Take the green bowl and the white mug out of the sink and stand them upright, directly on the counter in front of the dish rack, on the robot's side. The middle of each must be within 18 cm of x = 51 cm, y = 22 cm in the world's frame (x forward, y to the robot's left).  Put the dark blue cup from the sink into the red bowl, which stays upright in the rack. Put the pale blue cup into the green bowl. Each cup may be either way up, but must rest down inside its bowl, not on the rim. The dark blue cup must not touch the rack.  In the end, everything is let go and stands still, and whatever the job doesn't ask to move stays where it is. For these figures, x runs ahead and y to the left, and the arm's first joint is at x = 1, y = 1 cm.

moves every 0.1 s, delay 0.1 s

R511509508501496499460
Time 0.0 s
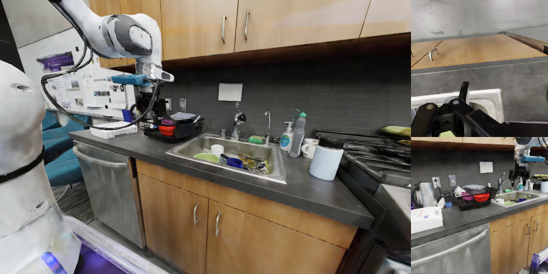C517 R444527378494600503414493551088e408422271

R521517517502493497460
R539532531503487495460
R553543540504483493469
R562552547503479491478
R567557552503478491487
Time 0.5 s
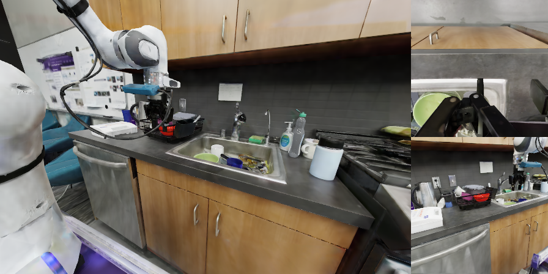C517 R451533383497600507410494543057e411420277

R567561554503477490500
R567563555503477490500
R562561552503478490500
R557558548503479491500
R547550541503482492500
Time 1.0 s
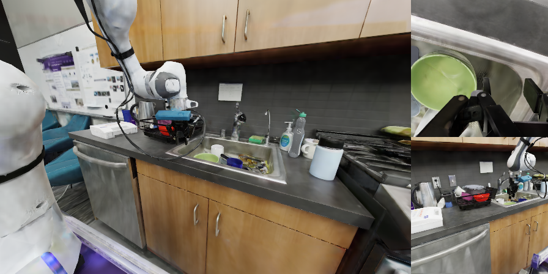C517 R474556401506599513401504515044e425422310

R540542535503485494500
R527526525503491496500
R517512518503495498500
R509502513503497499500
R506497509503498499500
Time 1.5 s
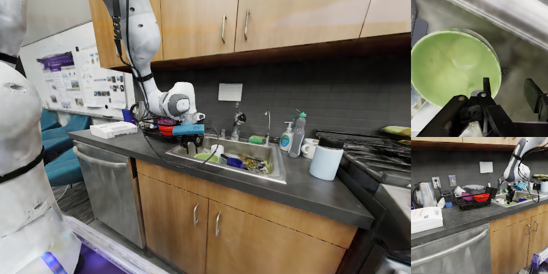C517 R484569409510598515400510501044e433429327

R505495507
R504496505
R504497504
R502498502
hold
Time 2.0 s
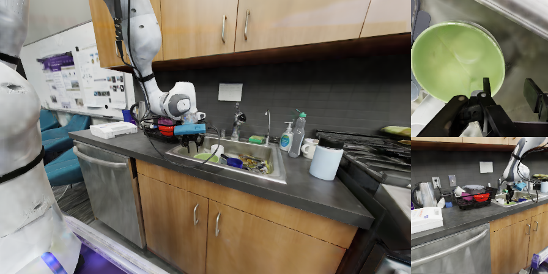C517 R485569411510598517401511500044e433430327

hold
hold
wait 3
R513502504499500502500
R526503509499500503500
R520516507
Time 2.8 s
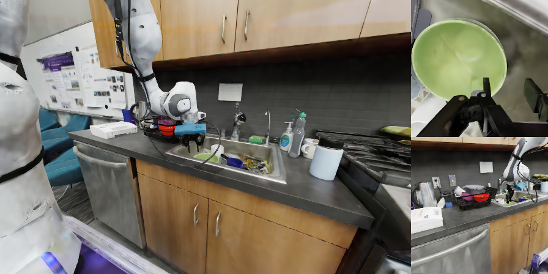C517 R486568411510598518401511500044e433430327

R507529504498500502500
R488541500
R477547500499500499500
R482543502
R489538502
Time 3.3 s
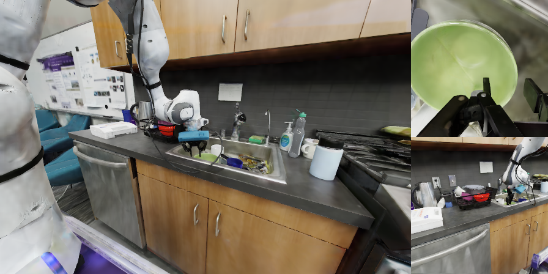C517 R488578412509598517400509499044e438435333

R494524501
R498513501
R499504503500502500460
R499501504500502500460
R499500504500502500460
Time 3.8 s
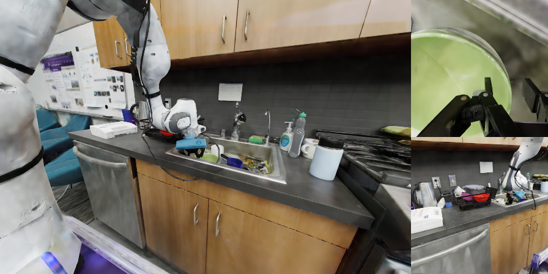C517 R486586412510598517401510498041e440439338

R499501503500502500469
R498501502500501500478
R498502501499501500487
R499502500499501500493
R499502499499500500493
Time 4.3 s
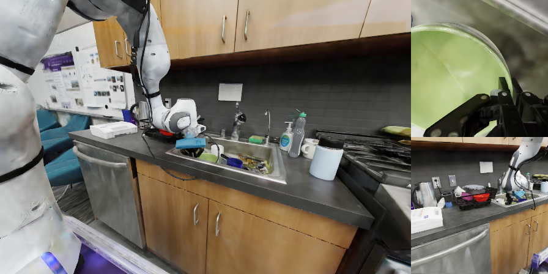C517 R486585413510598518401510500008e439439339

R500502498499500500493
R500502498
R498490499
R496477499
R493462500
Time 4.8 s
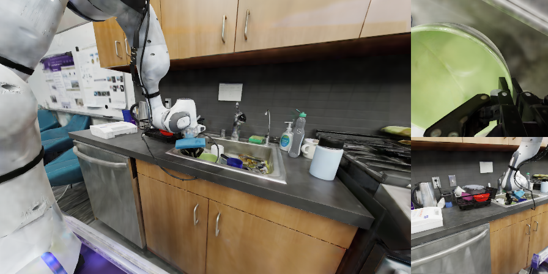C517 R485585413511598518401511501008e438438338

R492448501
R494452500
R496462497
R498476493
R499485490
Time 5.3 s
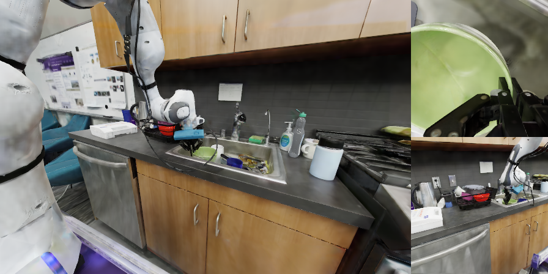C517 R484575416510598517401510501008e435434334

R498490491
R498492494
R498495498
R499497500
hold
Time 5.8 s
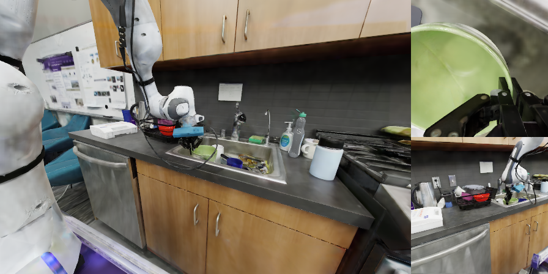C517 R483572413510598517401510500008e433431331

R501501502
R501501502
R501501502
R501501502
R501501502
R501501502
R501501502
R501501502
R500485501
R498469500500499500493
R485448493501498499493
R473431485501496499493
R455425474502495499493
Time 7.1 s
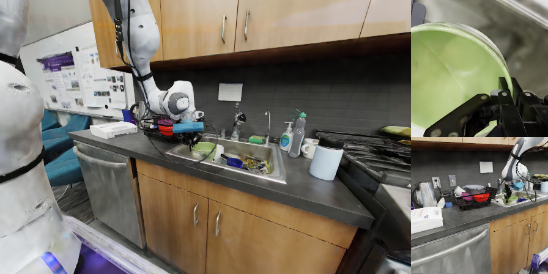C517 R483567414510598517401511499008e432430328

R440426465502494499493
R428434460502494499493
R421442458502494499493
R414454462501493500493
R410464466501493501493
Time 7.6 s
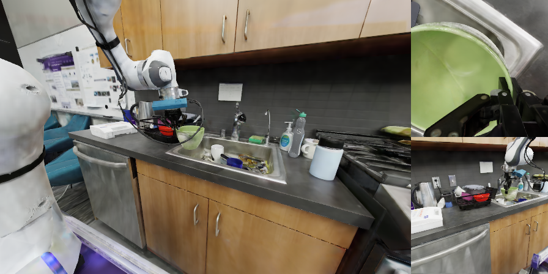C517 R461541406511598518401512491008e420420300

R408475474501493501493
R407483481501494501493
R407491491500494502493
R406495499500494502493
R408499512500494503493
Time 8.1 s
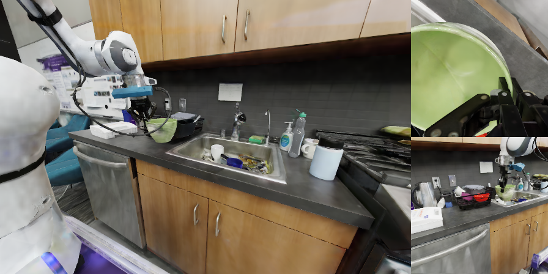C517 R427532400510598519402513482008e412420281

R411502522500494503493
R419502535499494504493
R424504546499494504493
R433507553498494504493
R439510556498494504493
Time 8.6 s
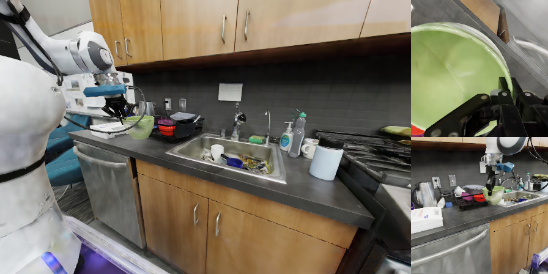C517 R398531407508597521404514474008e409420287

R448514555498494503493
R452517553498494502493
R463526543498495502493
R470534534498496502493
R481537522499498502493
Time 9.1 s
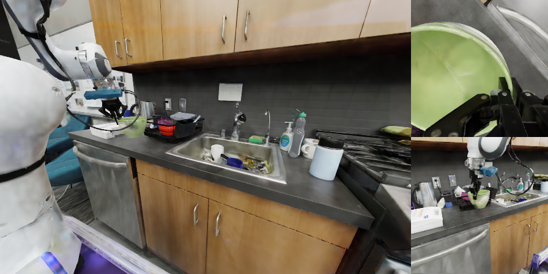C517 R382536422506598520406512468008e409421306

R487536515
R490529511
R491522509
R492513508502499502493
R493507508502499502493
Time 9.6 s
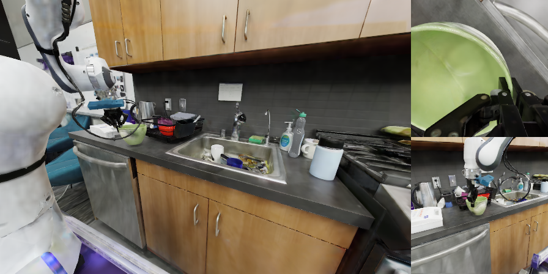C517 R380547425506598518406511466008e410423317

R494503507502499502493
R494502507502499502493
R494502507502499502493
R494502507502499502493
R495502506502499502528
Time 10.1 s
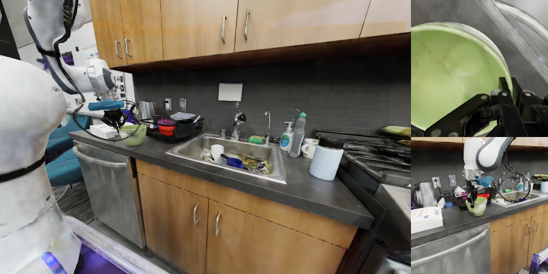C517 R380547425505598518407511466008e410424318

R496503504501500501528
R497502503500500501526
R498502501500500500517
R499502500500500500509
R500502499
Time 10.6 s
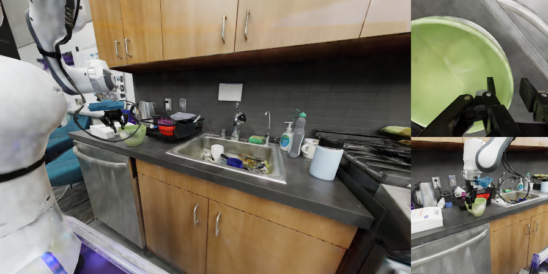C517 R378547427504598520407510466035e410424319

hold
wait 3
R500484496
R499469493
R508452482500501501500
R517441470500502502500
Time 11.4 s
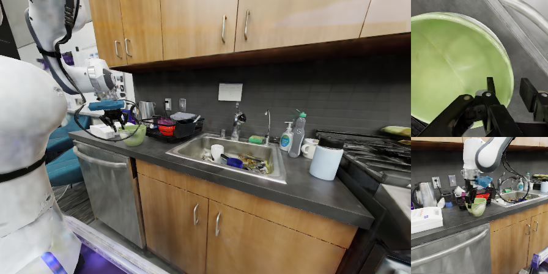C517 R378545428504598521406511466036e410424317

R538446458500503502500
R558458448500503502500
R577479447501504503505
R587495450501504503505
R591507460501503503500
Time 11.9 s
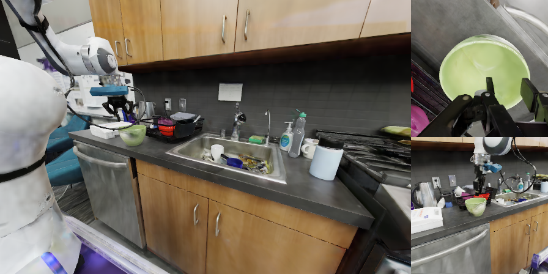C517 R394530419502597523404508472039e411420298

R589514470503502503500
R586519481503502504500
R584521488503502504500
R582523494503501503500
R581525500503501503500
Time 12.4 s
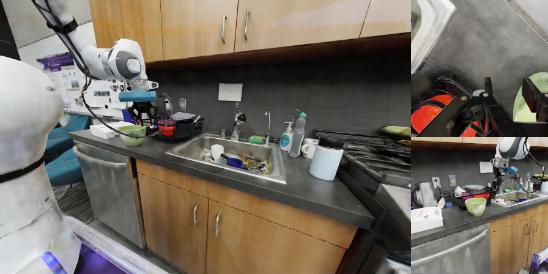C517 R429535411501597525403506478040e415419292

R581528506503501503500
R581530510503501503500
R581530519503501503500
R582531526502501503500
R581532535502501502500
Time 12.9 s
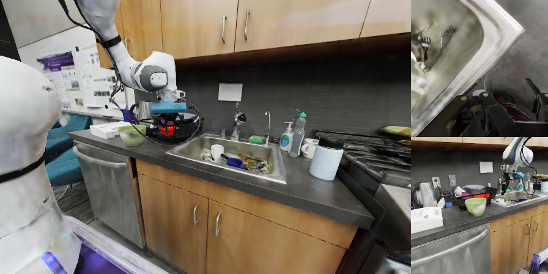C517 R459544412498596529402504482040e422421303

R580534541502502502500
R577536548502502502500
R574537552502502503500
R570538557502501504500
R567538560502501505500
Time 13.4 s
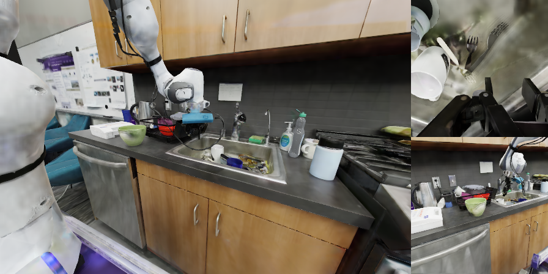C517 R489554423500595531401505488040e430429326

R559535561502501505500
R552532560503501505500
R540527554503500505500
R532522548503500506500
R519514535503500506500
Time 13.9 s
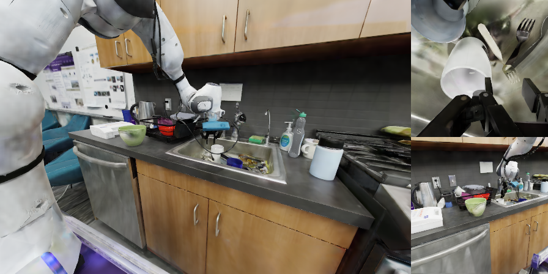C517 R509565439502595531401505491040e441444344

R509506524503500506500
R501501515503500506500
R496498510503500506500
R494497508503501506500
R493497506502501506500
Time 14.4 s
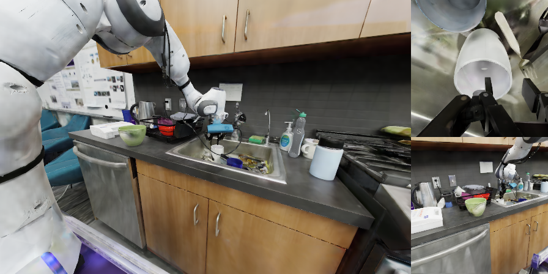C517 R515569446501595532401504491040e445452350

R495498504502500504500
R497499502
hold
hold
hold
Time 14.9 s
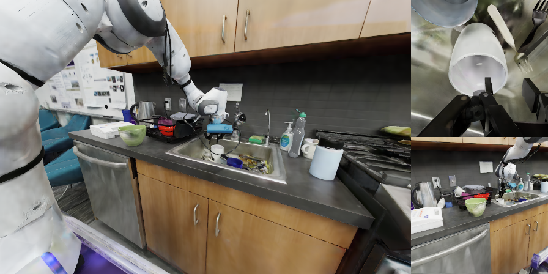C517 R514568447497594534400500492040e446452349

hold
hold
hold
R497511501
R494523503
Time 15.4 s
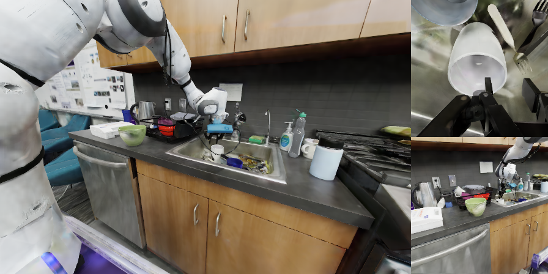C517 R514568447497594534400500491040e446452349

R494534507
R497540511
R502536513
R506530514
R507518511
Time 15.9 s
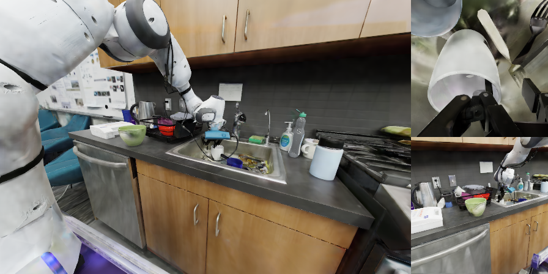C517 R510580449495594532401498490040e448458353

R508508509
R507502507502501498460
R506499506502501498460
R505499504502501498464
R504499503501501498473
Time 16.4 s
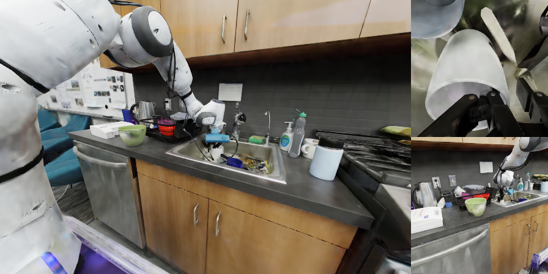C517 R511583450495594533400498490023e449461355

R503500503501501498482
R502501502500500499490
R502501501500500499491
R502501501500500499491
R502501501500500499491
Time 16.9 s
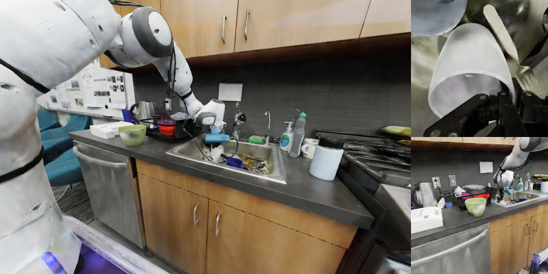C517 R512583451496594534400499491009e449461354

hold
R500488498
R499476495
R498461493
R497446490
R496450489
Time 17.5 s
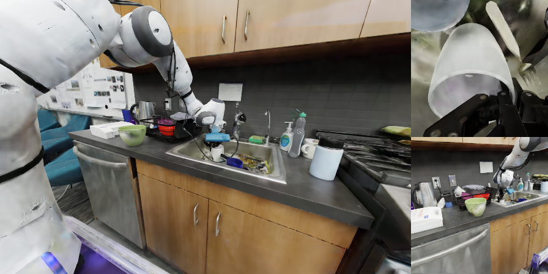C517 R512581452497594534400500491009e449461354

R494458489
R493469490
R492478491
R492483491
R493484491
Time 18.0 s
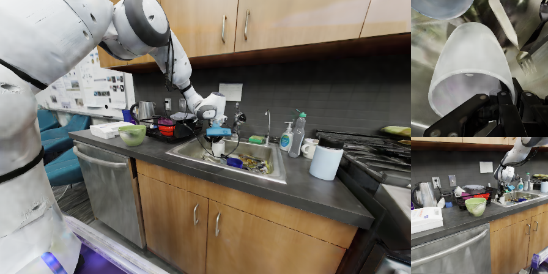C517 R513574451497593536400501490009e448456351

R493485491
R494488492
R495493493
R498498496
R499502498
